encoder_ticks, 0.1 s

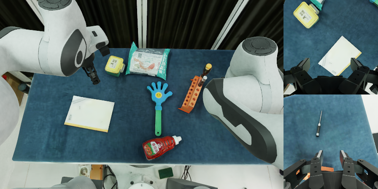R joints -8 -18 5 -154 -14 132 64, 377 -307 200, -6 -21 -98, -98 21 2, 36. L joints 5 -16 -9 -144 -1 129 7, 438 222 250, 1 2 -100, -82 -57 -2, 85. Camera 118 8 866, 37 3 -93, 8 -100 0
1956,1840,2108,294,1888,3551,2773,36,2104,1870,1948,414,2034,3514,2129,85

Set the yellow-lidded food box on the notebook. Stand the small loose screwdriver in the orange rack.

1923,1947,2128,337,1806,3584,2869,36,2117,1969,1929,469,2033,3547,2010,85
